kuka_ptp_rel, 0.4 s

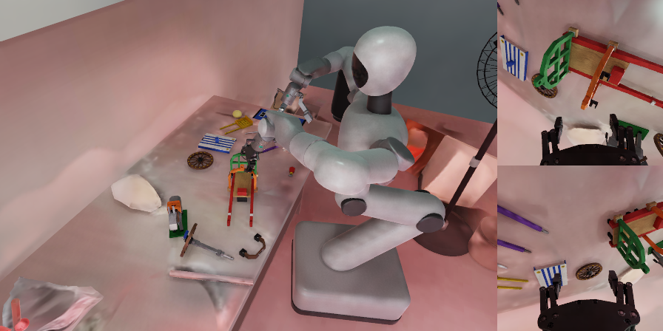R joints 118 81 -114 -129 -18 -28 61, 376 -214 200, 42 21 -88, 9 96 27, 69. L joints -121 37 119 -106 -6 -4 -47, 465 54 218, 39 -32 -87, -27 86 -43, 70. Camera 349 975 1016, 8 -74 -66, -99 -11 0

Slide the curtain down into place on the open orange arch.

R: PTP_REL {A1 -0.70, A2 5.52, A3 -1.50, A4 -0.77, A5 -0.01, A6 -5.69, A7 3.20}
R: GRIP(70.0)
L: PTP_REL {A1 3.01, A2 5.23, A3 -2.39, A4 -0.12, A5 -1.83, A6 -0.80, A7 2.03}
L: GRIP(70.4)
